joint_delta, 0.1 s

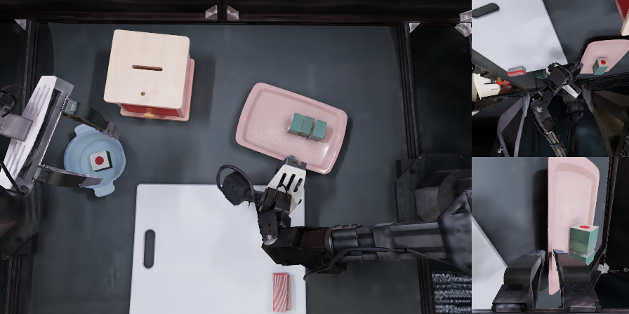R joints 10 24 21 -41 76 52, 85 -143 40, 68 -26 -68, 65 -22 73, 7. L joints 36 -29 37 -32 61 -117, 73 174 235, -18 -58 -80, 95 -30 1, 59. Camera 2 -2 728, 14 -4 -99, -1 -100 4

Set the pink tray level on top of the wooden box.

R505488501496503497493 L500500500500500500501
